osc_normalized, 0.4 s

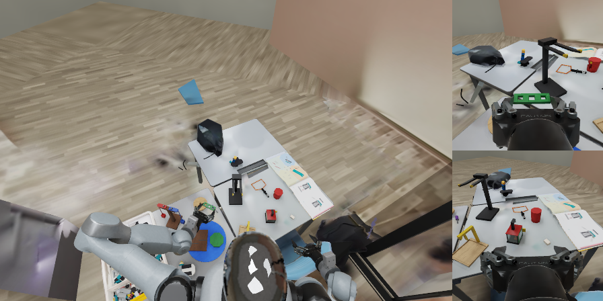R 300 -319 180, 79 24 -57, 28 -96 -1, 101. L 448 172 166, 81 -33 -49, -41 -91 -7, 75. Camera -56 63 1292, 64 2 -77, 5 -100 1

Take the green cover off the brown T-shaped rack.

[0.000, 0.000, 0.000, 0.000, 0.000, 0.000, -1.00, 0.024, -0.223, -0.175, -0.021, 0.019, -0.031, 0.32]
